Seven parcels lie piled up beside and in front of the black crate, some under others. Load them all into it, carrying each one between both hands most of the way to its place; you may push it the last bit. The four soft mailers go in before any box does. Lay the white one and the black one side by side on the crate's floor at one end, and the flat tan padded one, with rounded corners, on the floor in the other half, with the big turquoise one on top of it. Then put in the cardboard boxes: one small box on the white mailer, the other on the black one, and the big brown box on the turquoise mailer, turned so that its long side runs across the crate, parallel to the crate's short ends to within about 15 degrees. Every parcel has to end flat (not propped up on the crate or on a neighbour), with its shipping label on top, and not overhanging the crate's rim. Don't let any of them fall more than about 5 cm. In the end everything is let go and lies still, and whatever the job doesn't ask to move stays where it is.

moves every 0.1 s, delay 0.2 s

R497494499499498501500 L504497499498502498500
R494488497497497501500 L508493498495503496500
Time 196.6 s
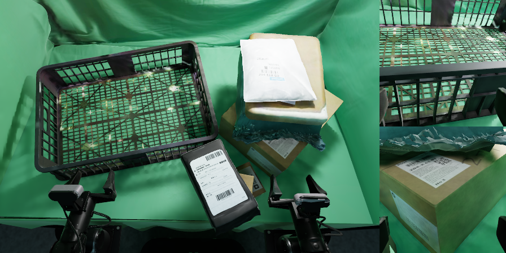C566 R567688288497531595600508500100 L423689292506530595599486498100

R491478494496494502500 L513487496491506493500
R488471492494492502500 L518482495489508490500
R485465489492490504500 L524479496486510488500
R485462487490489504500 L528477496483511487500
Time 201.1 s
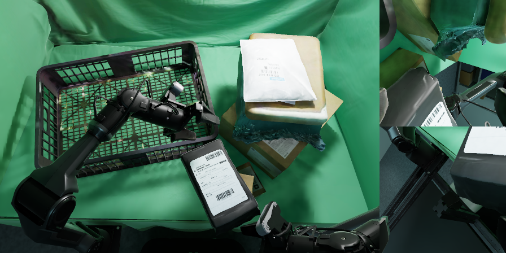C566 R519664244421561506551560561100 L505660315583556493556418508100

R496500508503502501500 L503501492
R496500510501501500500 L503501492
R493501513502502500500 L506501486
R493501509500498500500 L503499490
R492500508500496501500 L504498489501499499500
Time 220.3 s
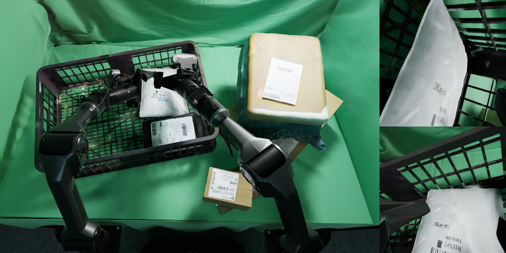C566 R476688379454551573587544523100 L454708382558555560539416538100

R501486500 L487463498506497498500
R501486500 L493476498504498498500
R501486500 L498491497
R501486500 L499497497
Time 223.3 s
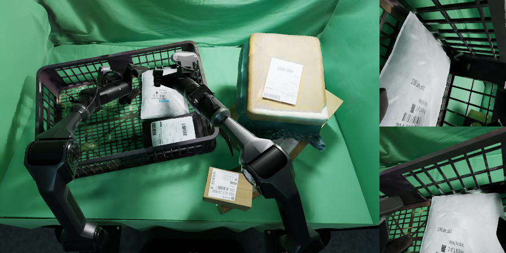C566 R476685379454550574587544524100 L449698381556550566537414535100

R512479500500502502500 L512492500501503501500
R521467499499503503500 L518486501503505502500
R528459499499504503500 L526480502505507503500
R536452497498504504500 L534475503506509504500
R541447494498504504500 L539472502507510504500
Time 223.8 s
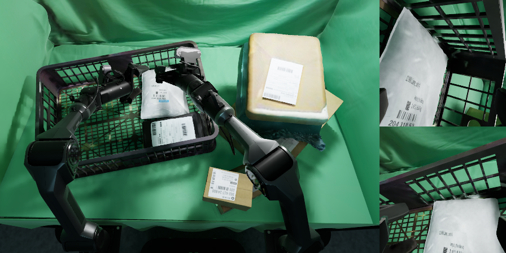C566 R479677379454548575586546523100 L452696381558550565538413533100

R547445492498503505500 L542470501507510504500
R550444490498503506500 L543469500508510505500
R554447489498503506500 L544469498508510505500
R556451488498503506500 L544469498508510505500
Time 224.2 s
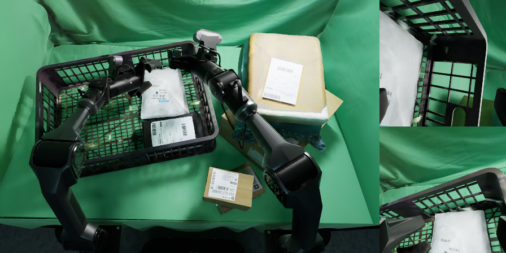C566 R493659377455546577584551518100 L464687381563547561543413522100

R560457487498503506500 L544469497508510505500
R563462487498503506500 L545470496508509505500
R567471486498503506500 L546473494508509505500
R569476486498504507500 L546475493508509505500
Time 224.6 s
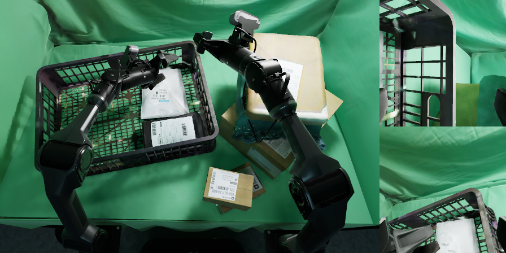C566 R513641374456543579581558514100 L478677380569545558549413509100

R571484486497505507500 L546478492508508504500
R572488486497505507500 L546481491508508504500
R572494485498505507500 L546484490507508504500
R572497484499505508500 L546485490507507505500
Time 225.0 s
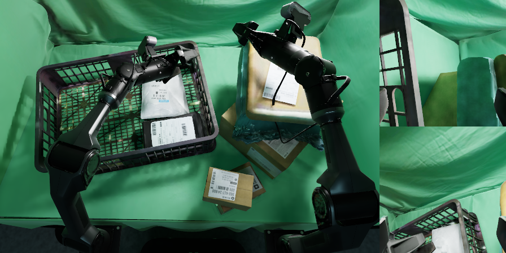C566 R538632370458541581576564507100 L493667376574542553552415495100

R571500482500506508500 L546486489508507504500
R570501482501506509500 L547486487508507504500
R565506481501505510500 L548487486508506504500
R561510481502504510500 L549487486508506503500
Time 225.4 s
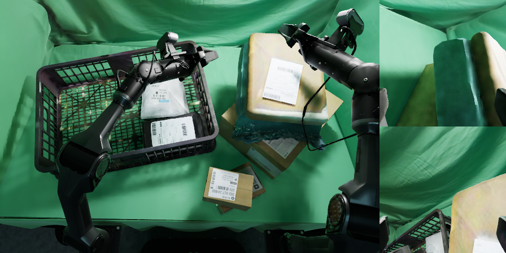C566 R564631365463538585570571499100 L508661371577540549554418483100

R551518482502503512500 L548488485509505503500
R542523483502501514500 L548489484509505503500
R527525487501499515500 L542491486508504502500
R516525490501497516500 L536492488507503501500
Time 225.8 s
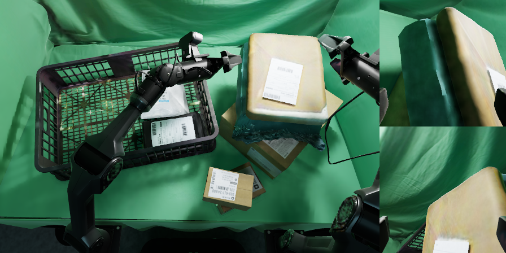C566 R586636358466533588561579494100 L524656364580539545555421471100

R506524495500496515500 L527495492506501500500
R502522497500496514500 L522497495505500500500
R500516499500496511500 L516497498505500500500
R499512499501496509500 L513497500504499499500
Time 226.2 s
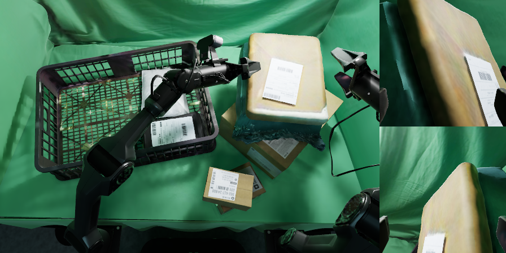C566 R593644354462526589547588494100 L535654359582538542554424464100

R498507500501497506500 L509497502504499499500
R498504500501498504500 L506498504503498499500
R498502500501498503500 L505499504503498499500
R498501500501498502500 L504499504502498499500
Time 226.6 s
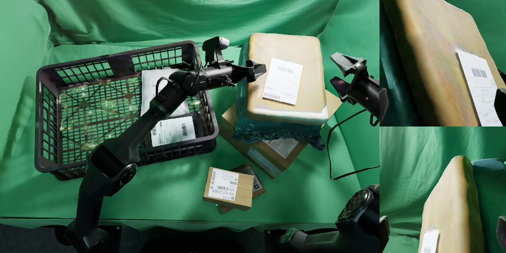C566 R593647354459523588540591495100 L538653357582538542554425461100

R498501500 L504499504
R498501500 L504499504
R498501500 L504499504
R498501500 L504499503
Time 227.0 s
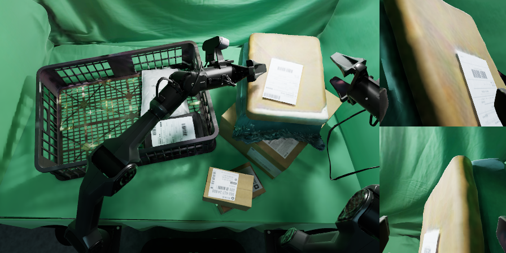C566 R593647354459523588540592495100 L538653357582538542554425462100

R498501500 L504500503
R498501500 L504500503
L504500503
L504500503
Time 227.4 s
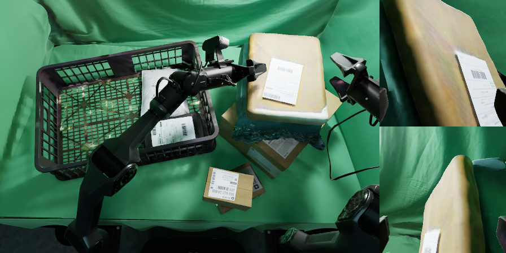C566 R593647354458522588540592495100 L538653357582538542554425462100

L504500503
L504500503
L504500503
L504500503
